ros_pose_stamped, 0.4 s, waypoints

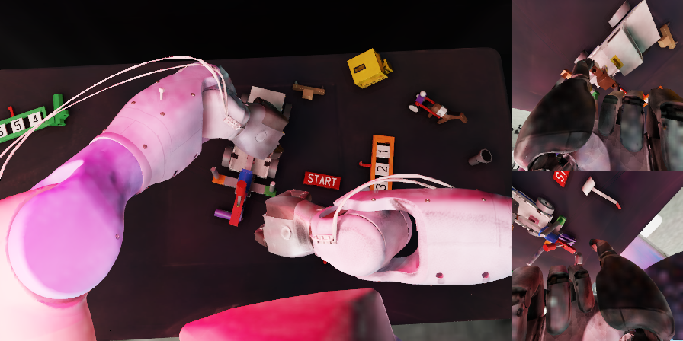R 294 -37 172, 24 -7 -97, -39 -92 -3, 28, tips -52 -70 199, -48 -106 199, -28 -75 101, -8 -76 93, 11 -84 84. L 484 -1 109, 37 -2 -93, -32 -94 -11, 65, tips -56 58 198, -56 138 198, -28 79 97, -7 80 91, 12 87 82. Camera 240 24 946, 20 -2 -98, -11 -99 0
right_pose: {position: {x: 0.2941, y: -0.0366, z: 0.1718}, orientation: {x: 0.972, y: -0.198, z: 0.124, w: 0.012}}
right_gripper: {position: 0.0281}
right_thumb: {thumb_x: -0.0518, thumb_y: -0.0699, thumb_z: 0.1990}
right_index: {index_x: -0.0475, index_y: -0.1059, index_z: 0.1989}
right_middle: {middle_x: -0.0282, middle_y: -0.0746, middle_z: 0.1009}
right_ring: {ring_x: -0.0083, ring_y: -0.0757, ring_z: 0.0926}
right_little: {little_x: 0.0113, little_y: -0.0839, little_z: 0.0837}
left_pose: {position: {x: 0.4844, y: -0.0011, z: 0.1087}, orientation: {x: -0.967, y: 0.170, z: -0.189, w: 0.022}}
left_gripper: {position: 0.0653}
left_thumb: {thumb_x: -0.0564, thumb_y: 0.0582, thumb_z: 0.1980}
left_index: {index_x: -0.0559, index_y: 0.1377, index_z: 0.1976}
left_middle: {middle_x: -0.0277, middle_y: 0.0788, middle_z: 0.0966}
left_ring: {ring_x: -0.0069, ring_y: 0.0802, ring_z: 0.0907}
left_little: {little_x: 0.0124, little_y: 0.0867, little_z: 0.0822}

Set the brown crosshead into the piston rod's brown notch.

right_pose: {position: {x: 0.2942, y: -0.0366, z: 0.1717}, orientation: {x: 0.972, y: -0.199, z: 0.124, w: 0.012}}
right_gripper: {position: 0.0295}
right_thumb: {thumb_x: -0.0515, thumb_y: -0.0706, thumb_z: 0.1987}
right_index: {index_x: -0.0475, index_y: -0.1058, index_z: 0.1989}
left_pose: {position: {x: 0.4839, y: -0.0017, z: 0.1010}, orientation: {x: -0.966, y: 0.177, z: -0.189, w: 0.021}}
left_gripper: {position: 0.0233}
left_index: {index_x: -0.0559, index_y: 0.1378, index_z: 0.1976}
left_middle: {middle_x: -0.0278, middle_y: 0.0789, middle_z: 0.0964}
left_ring: {ring_x: -0.0069, ring_y: 0.0801, ring_z: 0.0908}
